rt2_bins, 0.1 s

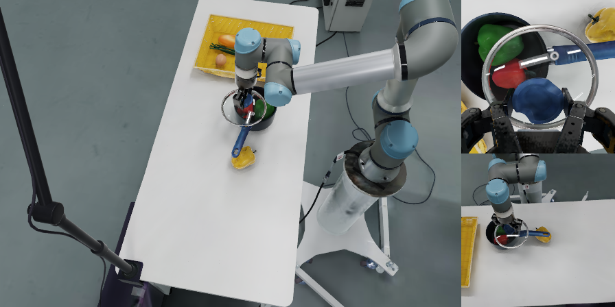R 510 190 175, 0 -1 -100, -21 98 0, 61. Camera 36 826 1266, 30 -35 -89, -76 -64 0

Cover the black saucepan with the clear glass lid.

0 128 123 121 128 128 128 194
